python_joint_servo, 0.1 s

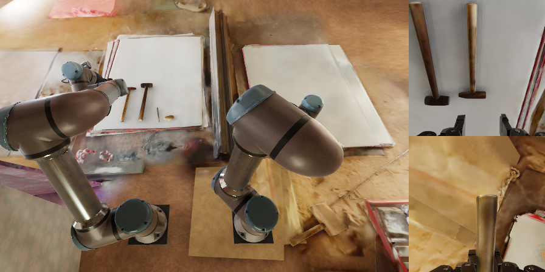R joints 42 -83 130 -133 -93 21, 353 -440 123, -9 1 -100, 93 37 -7, 22. L joints 106 -58 95 -160 -98 14, 712 516 218, 56 0 -83, 0 100 0, 42. Camera -133 -41 1069, 51 2 -86, -1 -100 -2
right.servo_j([0.725, -1.457, 2.275, -2.319, -1.620, 0.364])
right.gripper.move(0.022)
left.servo_j([1.843, -1.014, 1.661, -2.787, -1.716, 0.238])
left.gripper.move(0.042)

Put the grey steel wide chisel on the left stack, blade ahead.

right.servo_j([1.001, -1.465, 2.220, -2.259, -1.604, 0.446])
right.gripper.move(0.000)
